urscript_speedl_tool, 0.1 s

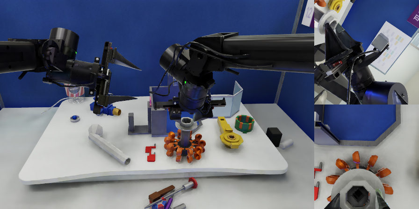R 80 351 560, -4 86 50, 100 0 7, 36. L -55 240 544, 96 26 13, 15 -82 55, 71. Camera 465, 0 48 88, 100 0 0

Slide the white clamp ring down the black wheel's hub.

speedl(in_tool([-0.005, 0.000, 0.011, 0.00, 0.00, 0.00]), a=5) # right
rq_move(255) # right
speedl(in_tool([0.000, 0.000, 0.000, 0.00, 0.00, 0.00]), a=5) # left
rq_move(50) # left
